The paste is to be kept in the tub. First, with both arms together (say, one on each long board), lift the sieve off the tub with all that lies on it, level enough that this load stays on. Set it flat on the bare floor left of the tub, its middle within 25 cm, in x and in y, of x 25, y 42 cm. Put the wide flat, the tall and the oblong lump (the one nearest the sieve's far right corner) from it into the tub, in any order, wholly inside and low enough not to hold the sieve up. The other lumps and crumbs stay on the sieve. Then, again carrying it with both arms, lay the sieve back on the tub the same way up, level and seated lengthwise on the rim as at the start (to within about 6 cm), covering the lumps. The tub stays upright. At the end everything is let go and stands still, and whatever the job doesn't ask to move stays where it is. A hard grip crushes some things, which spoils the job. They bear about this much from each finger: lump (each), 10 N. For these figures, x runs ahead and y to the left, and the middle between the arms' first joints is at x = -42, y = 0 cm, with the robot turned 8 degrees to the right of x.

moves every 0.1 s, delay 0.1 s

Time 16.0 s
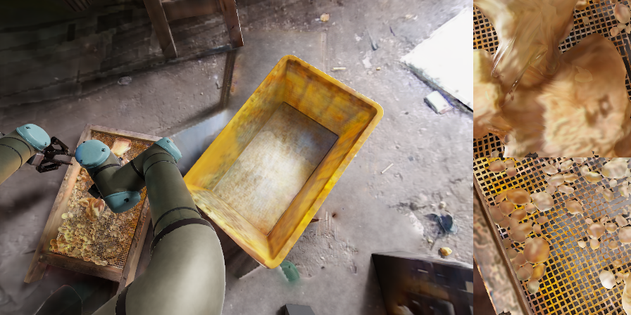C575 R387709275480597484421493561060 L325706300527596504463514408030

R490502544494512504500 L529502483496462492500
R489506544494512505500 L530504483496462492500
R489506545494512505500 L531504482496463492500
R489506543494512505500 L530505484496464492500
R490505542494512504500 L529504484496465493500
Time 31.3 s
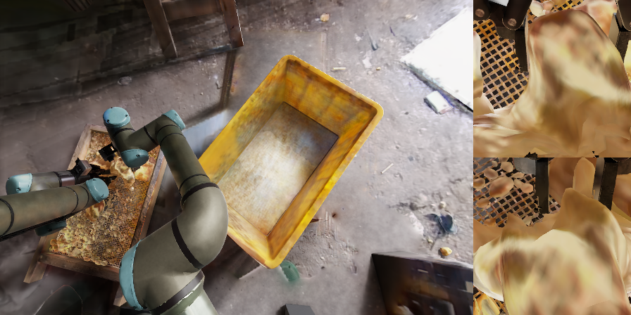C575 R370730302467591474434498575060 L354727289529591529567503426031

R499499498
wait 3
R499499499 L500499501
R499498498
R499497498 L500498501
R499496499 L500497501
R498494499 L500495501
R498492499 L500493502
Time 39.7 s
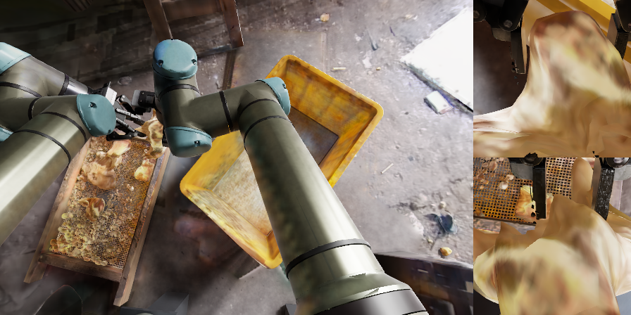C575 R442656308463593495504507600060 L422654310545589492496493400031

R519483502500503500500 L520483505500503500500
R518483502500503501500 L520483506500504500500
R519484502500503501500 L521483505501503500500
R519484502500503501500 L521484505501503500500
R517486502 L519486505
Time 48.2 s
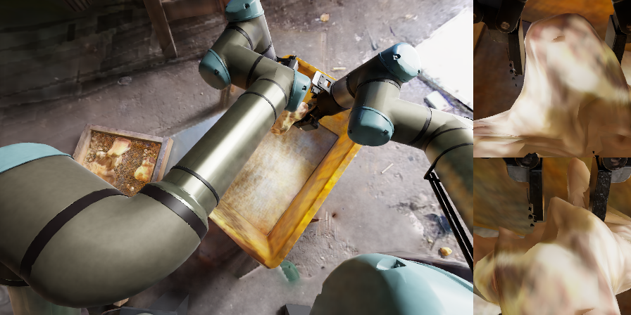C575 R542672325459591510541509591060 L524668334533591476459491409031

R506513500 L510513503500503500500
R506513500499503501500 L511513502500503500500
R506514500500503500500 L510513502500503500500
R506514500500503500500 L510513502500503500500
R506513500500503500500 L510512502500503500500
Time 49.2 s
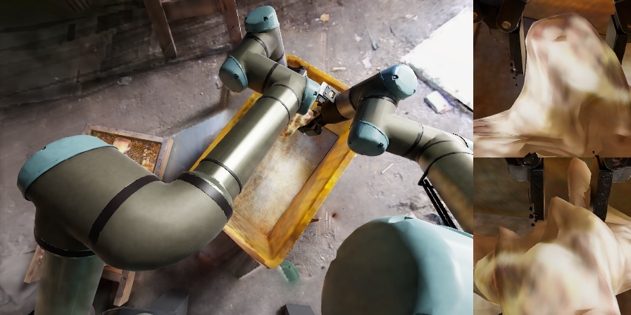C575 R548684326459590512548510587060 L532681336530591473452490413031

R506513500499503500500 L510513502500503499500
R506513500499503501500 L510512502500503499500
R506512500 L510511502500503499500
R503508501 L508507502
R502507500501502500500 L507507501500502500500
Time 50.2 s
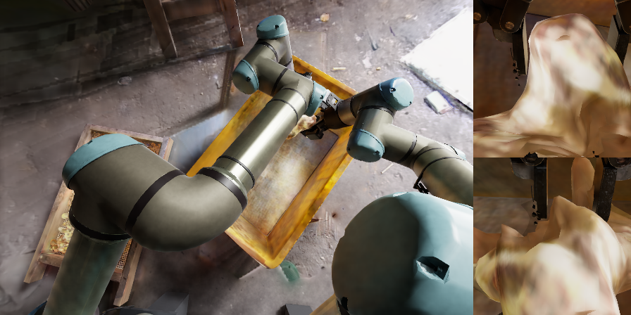C575 R553693326460590514554511584060 L537689338529591470447489416031

R502505501 L506505501
R502504500 L506504500500502500500
R501504500 L505504500
R500503500500501500500 L504503500
R500503501 L504503500
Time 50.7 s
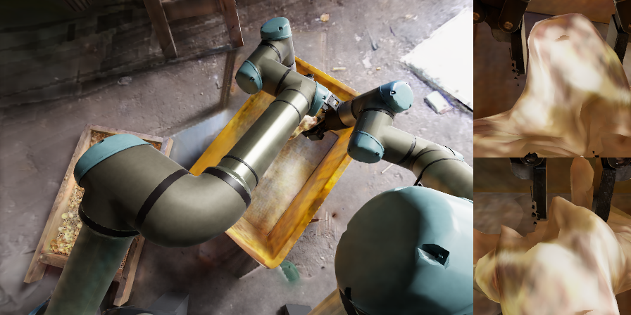C575 R554695326460590515555511583060 L539692338528591470445489417031

R500503501 L504503500
R500503500 L504503500
R501502500 L504502501500501499500
R501502500 L504501501
R500502500500501500500 L504501500
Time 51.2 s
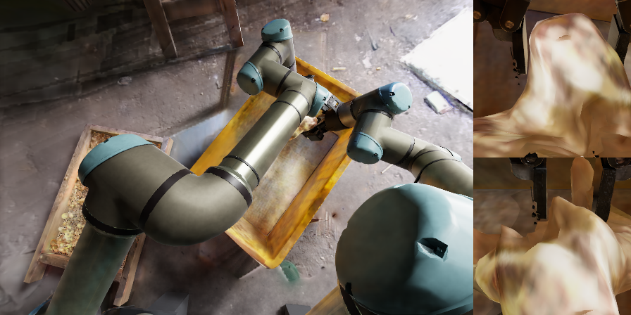C575 R555697326460590515556511582060 L539693338528591469444489418031

R500502501 L504501500
R500502501 L504501500
R500502500 L504502500500501500500
R500501500 L504501500
R501502500 L504502500
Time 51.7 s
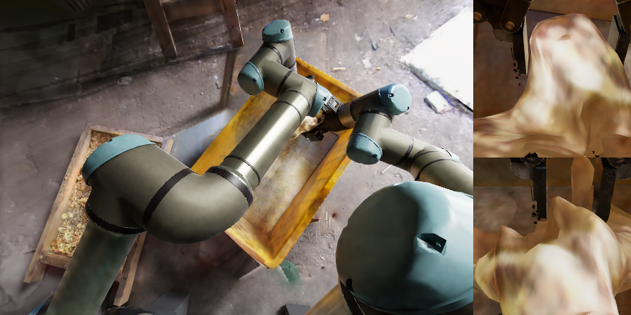C575 R555698327460590515557511582060 L540694339527591469444489418031

R500502500 L504502500
R500502501500501501500 L504502500
R500501501 L504501501
L503500500
L503499500
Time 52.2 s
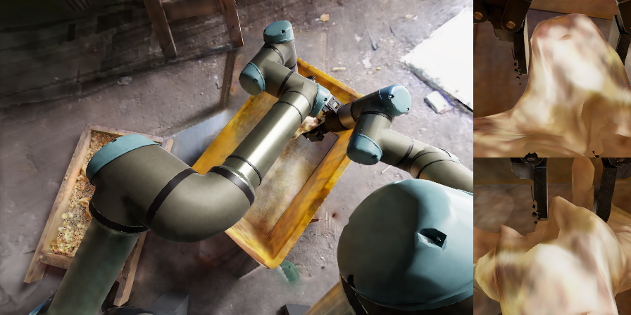C575 R556699327460590515558512581060 L540695339527591469444489418031

L502499499
L502499499
L502499499
L502498500
L502498500
L502498500
L502499500
L502499500
L502498500
L502498500
R502497498 L499497502
R505495496 L497495504
R506484495 L495484505
R505474497 L495474505
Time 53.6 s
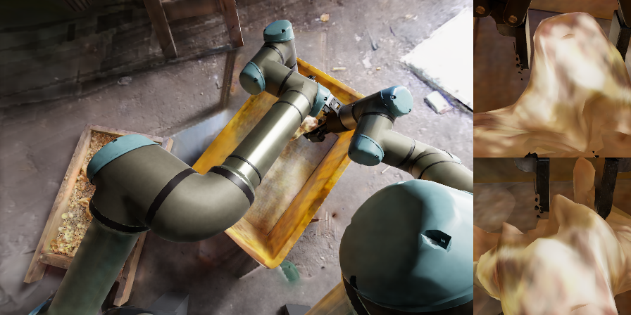C575 R556698326460590515557512581060 L540694339527591469443489418031

R503457498500502499500 L496457505
R503447498499504498500 L497446505501500498500
R501432499497508497500 L495433504500498497500
R498426499495511496500 L494426503500496496500
R487422499495514495500 L482425501500494495500
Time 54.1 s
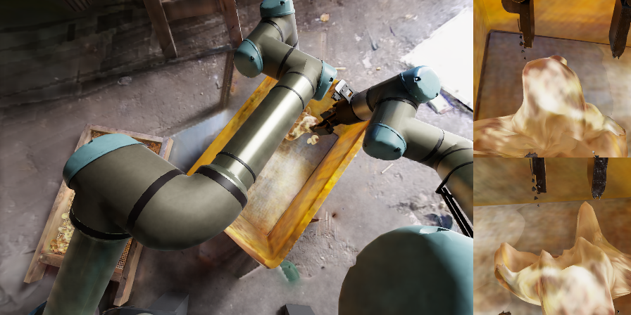C575 R557676325463591516563513577060 L538674340529590469444490418031

R477424496494515494500 L472428499500494494500
R457440492495515494500 L450445493500494494500
R445455489495514495500 L437461490499494494500
R433480486496512496500 L425484486500494494500
R431493485496509497500 L424497486500494494500
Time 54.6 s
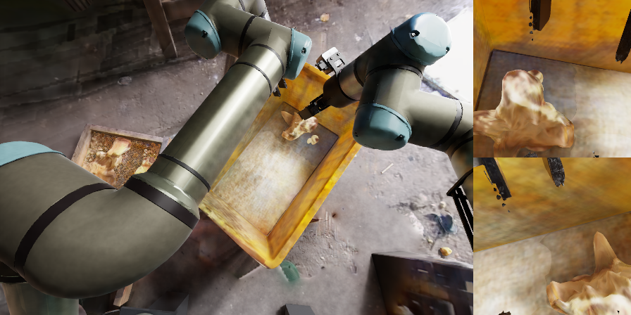C575 R540649321474595515579512560060 L519649337540587472451494413031

R429505484497507497500 L423509484500495495500
R430508485498507498500 L423512484500495496500
R430510485498507498500 L423514484500496496500
R430510485498507498500 L423514484500496496500
R430510485497506497500 L424514485500496496500
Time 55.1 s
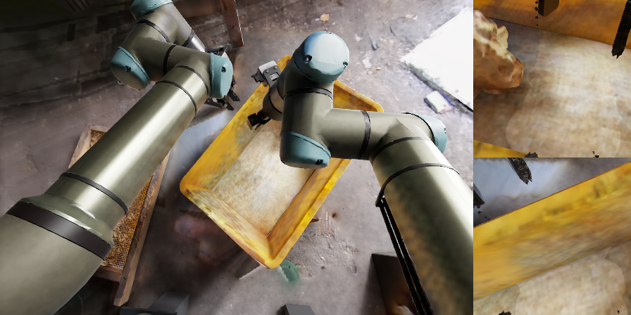C575 R505652313480597513587512548060 L481655328549583475458497409031

R430512485497506497500 L424514484500495496500
R430512485497506497500 L424514484500495496500
R430511486498507498500 L423514484500495495500
R430511486498507498500 L423515484500496496500
R430511486498507498500 L423515484500496496500
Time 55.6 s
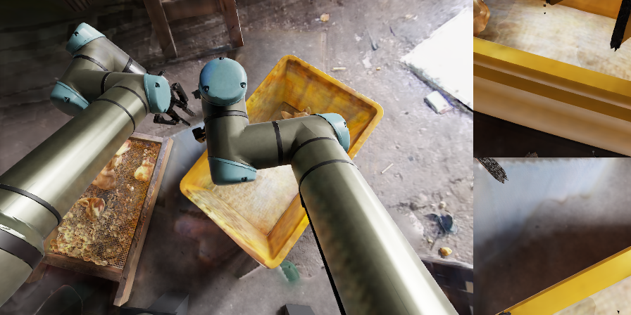C575 R476657305485598511591510540060 L450661320556580478465499406031

R430510486498506498500 L424514483499496496500
R430511486497507498500 L424515483499495495500
R430511486497507498500 L424517483499495496500
R430512486497507497500 L423517483500495496500
R430512485498506497500 L424518483500496496500
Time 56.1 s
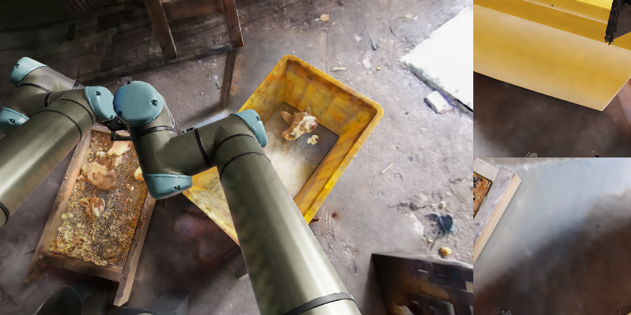C575 R443662298489599508595508529060 L416668311562576482471500404031

R431514485497507497500 L424518484500496496500
R433523486497508497500 L427526485499496496500
R435531487496510497500 L429533487499496496500
R446545487496511496500 L441544490499497497500
R455552489495513496500 L451549494500497498500
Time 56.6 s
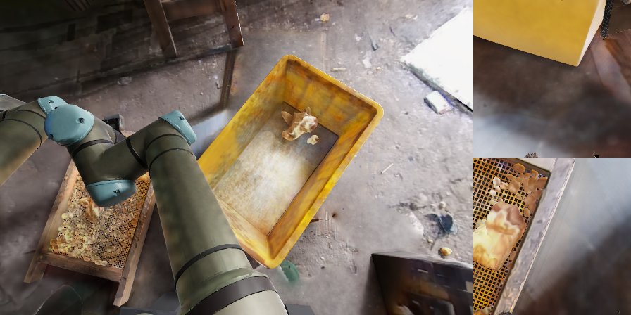C575 R412672290495600504599505516060 L383680303568572485478501403031

R471561491495513495500 L467555497
R478564494495513495500 L476558500500498499500
R490567495495513495500 L488559503
R494569496495513496500 L493560505
R498566497495512496500 L498556506
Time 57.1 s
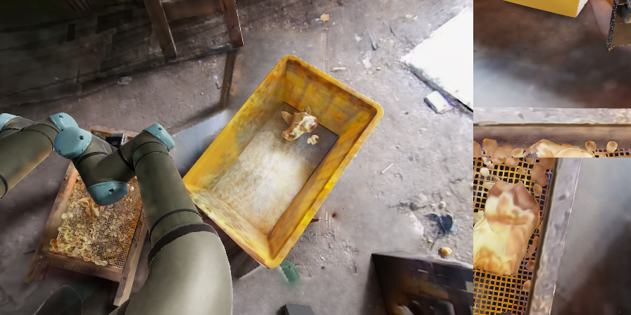C575 R400700286502600497600498496060 L371706302570570487480501402031

R498562497495511496500 L499554505
R499547498496509497500 L500541504
R499536498497507498500 L500531503
R500517500499504499500 L499515502
R500507501 L499506501
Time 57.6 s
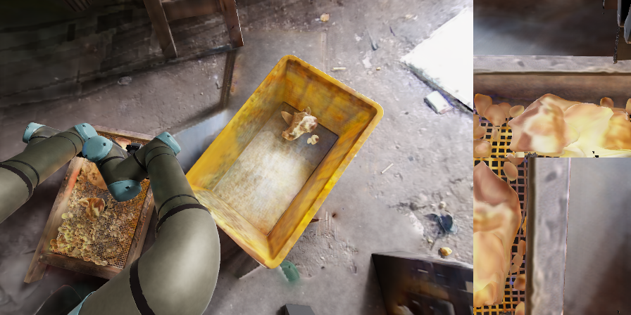C575 R400723285506599490598492482060 L371725304570570487480501402031

hold
hold
hold
R500508496 L498501499
R500517491 L497503499
R500528485 L496505498
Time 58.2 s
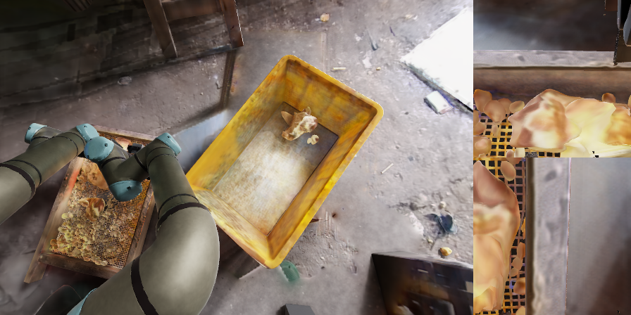C575 R400725284506599490598492480060 L371726304570570487480501402031

R500532483 L496507497
R500532489 L497510498
R500531495 L498512499
R500525501 L500512500
R500519502 L500510500
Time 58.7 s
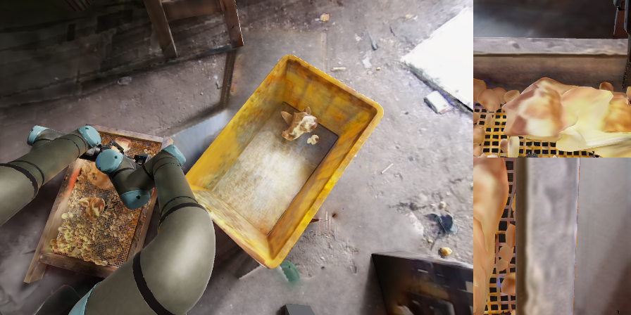C575 R400739280507599490598491481060 L370730304570570487480501402031

R502510508 L500509500
R505505514 L500508500
R502501516 L501507500
R498501514 L501507500
R492501509 L502506500
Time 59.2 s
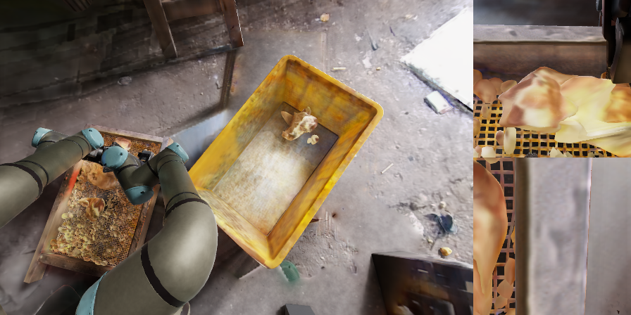C575 R399742285506599490598492480060 L370734303570570487480501402031

R489500507 L502505500
R497500503 L505508500
R506501501 L508511498
R514501503 L510512498
R513498509 L509510498
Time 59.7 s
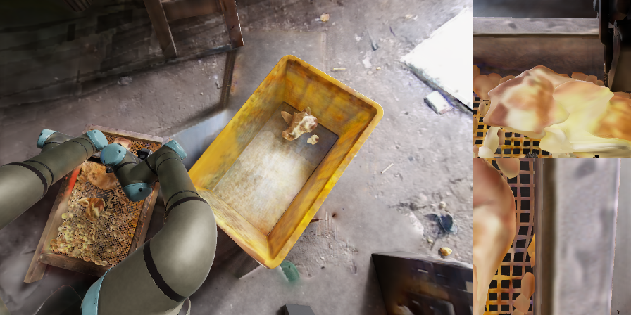C575 R399743286507599489598491480060 L372737303570570487480502402031

R509497515 L507508498
R506498518 L505506498
R503498520 L505504498
R505501518 L505504498
R504500517 L505503498
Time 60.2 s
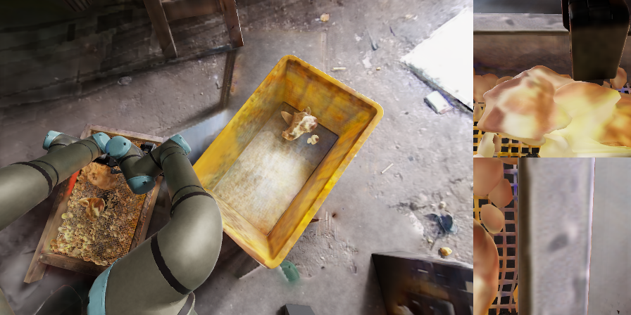C575 R402742293506599490598492480060 L375740303570570487480502402031

R504500516 L503503499
R503501510 L502502499
R502501505 L501502499
hold
hold
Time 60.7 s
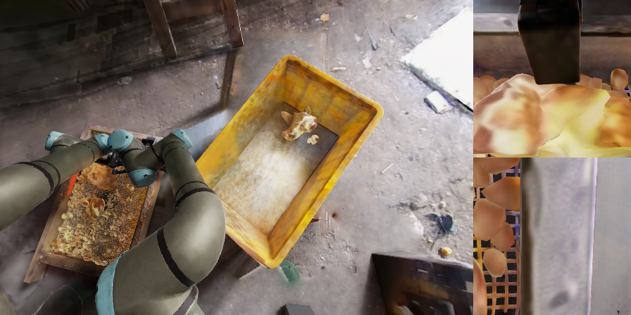C575 R403742298506599490598492480060 L376740303570570487480502402031

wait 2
R500500500
R499500500
R498500500 L501500500
R498500500
R497500500
R498500500
R498500500
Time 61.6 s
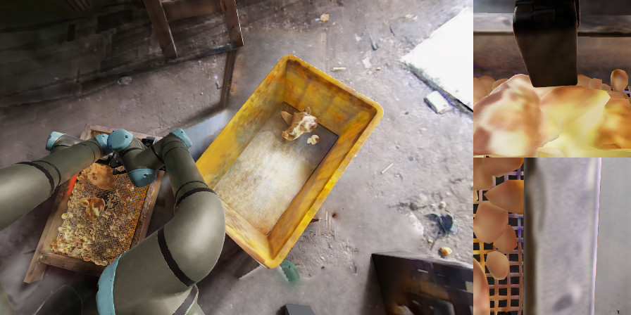C575 R402742298507599490598492480060 L376741302570570487480501402031

hold
hold
hold
hold
hold
R498500499 L501500500
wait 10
R499499500 L500499500
R500499500 L500498500
R500497500 L500497500
R499496500 L500496500
R499494501 L500495500
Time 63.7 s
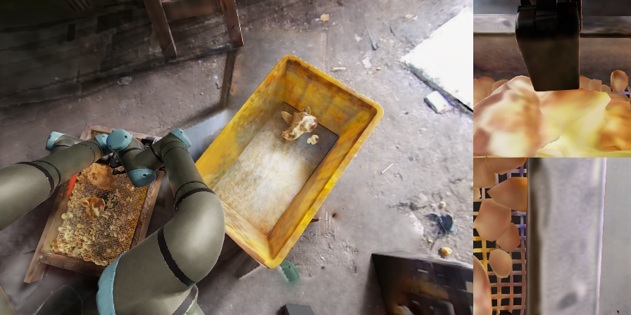C575 R402743298507599490598491480060 L376740302570570487481501402031

R499492501 L500493501
R499490501 L500491501
R499488501 L500490500
R499487501 L500489500
R499485501 L500488500
